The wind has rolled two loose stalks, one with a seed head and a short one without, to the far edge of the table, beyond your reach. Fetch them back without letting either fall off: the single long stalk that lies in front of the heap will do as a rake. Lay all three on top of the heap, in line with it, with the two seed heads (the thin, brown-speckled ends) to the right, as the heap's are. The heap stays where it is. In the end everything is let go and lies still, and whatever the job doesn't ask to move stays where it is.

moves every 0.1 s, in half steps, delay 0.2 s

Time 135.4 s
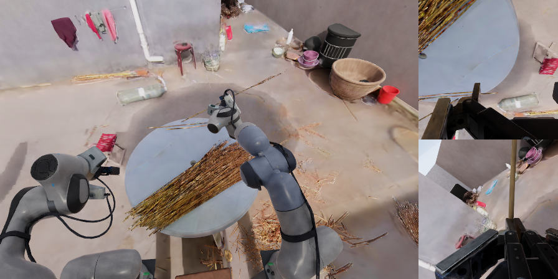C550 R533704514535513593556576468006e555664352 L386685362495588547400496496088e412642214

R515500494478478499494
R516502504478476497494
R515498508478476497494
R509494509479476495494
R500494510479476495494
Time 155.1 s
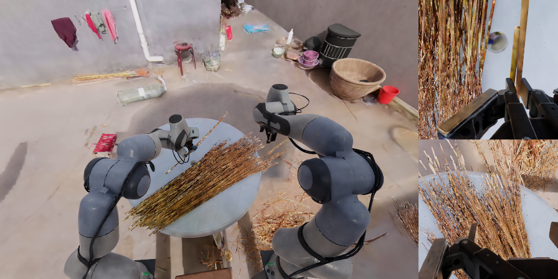C550 R578718435500600499525499403087e590624319 L466756440513598516424500565013e422641330

L483486382498520500490
L483486372498522498490
L482486392498516498490
L481486388498516498490
L481486384500518498490
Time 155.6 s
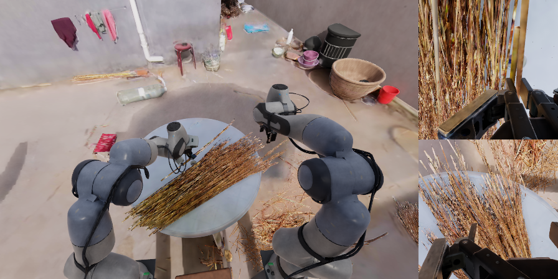C550 R578718435500600500525500403087e590624319 L467755425514598514431499572013e419633322

L483488374500522498490
L482488394500516498490
L478500393500516498490
L477510399500514498490
L478518404500514498490
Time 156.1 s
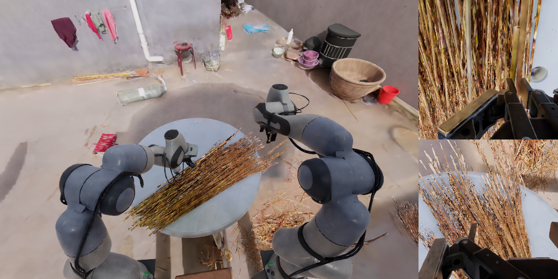C550 R578718435500600499525499403087e590624319 L467755412516598513438500578013e418628315

L477530422500510500490
L478532442500506500490
L478530458
L480526469
L484526475
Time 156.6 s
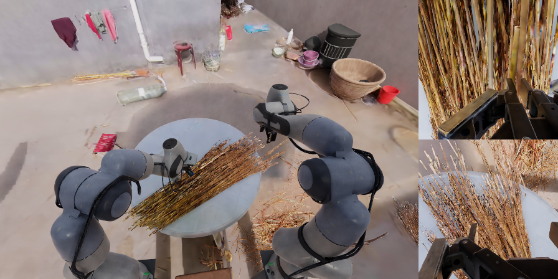C550 R578718435500600499525499403087e590624319 L467761402516598512443500582013e418626311

L485524478
L487526480
L487526480
L487528482
L487528482
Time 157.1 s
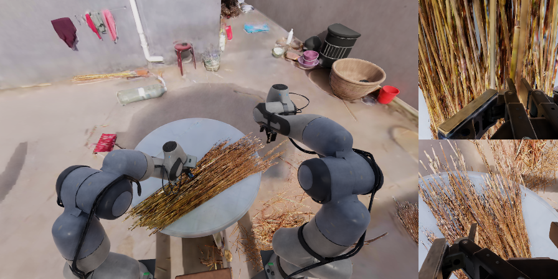C550 R578718435500600500525499403087e590624319 L466764401516598512443500582013e418627313

L487522482
L485516481
L485510481
L485508481
L485506481
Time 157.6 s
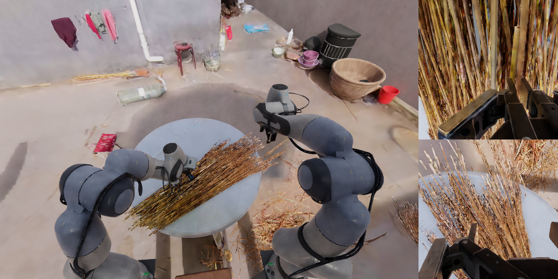C550 R578718435500600500525499403087e590624319 L466766401517598512443500582013e418628314

L485506481
L486506484
L488502486
L493498491
L497494493
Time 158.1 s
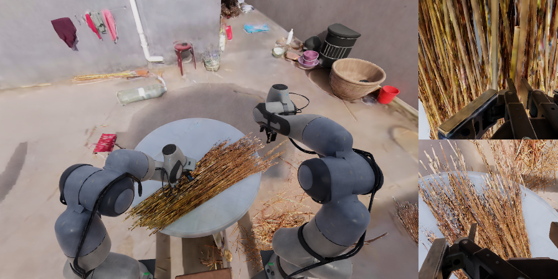C550 R578718435500600500525499403087e590624319 L465768400517598512444500583013e418628314

L499490496
L500490498
L500490498
L501492496
L501496496
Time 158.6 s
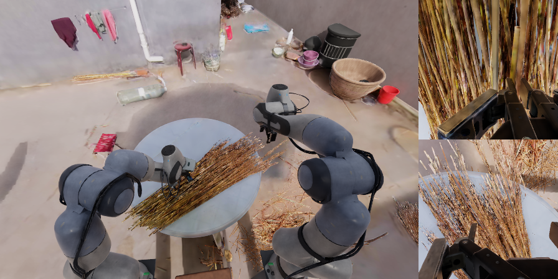C550 R578718435500600499525499403087e590624319 L465768400517598512444500583013e418628314

L501498496
hold
hold
hold
L502502498498500500514
